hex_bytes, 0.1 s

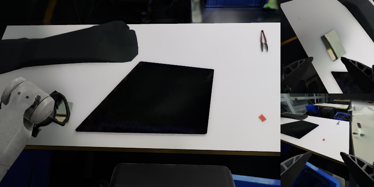R 430 727 225, -25 59 77, 95 1 31, 82. L -350 781 382, -20 93 30, 56 -14 82, 82. Camera 868, -6 86 51, 100 7 0

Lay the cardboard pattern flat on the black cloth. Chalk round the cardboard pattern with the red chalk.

80080080080080080000081183782D8557E4765000
